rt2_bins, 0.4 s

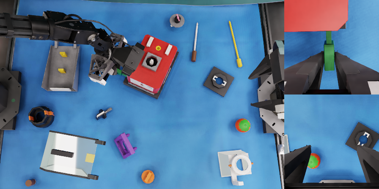R -10 -266 225, 0 49 -87, 100 0 0, 59. L 96 78 41, -13 -22 -97, -91 41 3, 11. Camera -153 3 790, 22 -1 -97, 1 -100 1

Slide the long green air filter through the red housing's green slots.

0 128 128 128 128 128 128 32 125 121 129 128 128 128 255
